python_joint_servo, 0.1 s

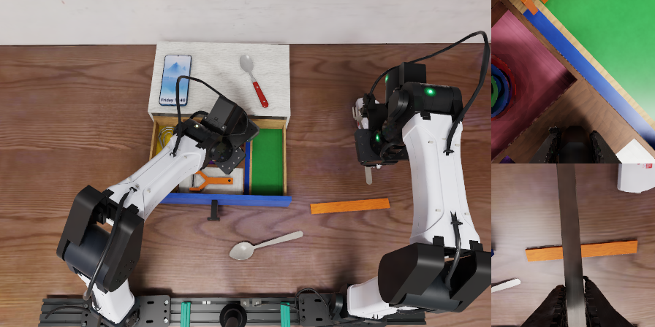R joints -7 100 95 -84 -1 -9, 314 -293 192, 0 0 -100, 2 -100 0, 11. L joints -33 114 82 -41 6 14, 372 6 69, 22 -24 -94, -73 -68 0, 18. Camera 75 -21 866, 32 -1 -95, -1 -100 1
right.servo_j([-0.130, 1.738, 1.661, -1.474, -0.014, -0.163])
right.gripper.move(0.011)
left.servo_j([-0.568, 1.983, 1.437, -0.708, 0.111, 0.247])
left.gripper.move(0.018)

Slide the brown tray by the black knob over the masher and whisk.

right.gripper.move(0.000)
left.servo_j([-0.461, 1.903, 1.331, -0.687, 0.141, 0.334])
left.gripper.move(0.000)
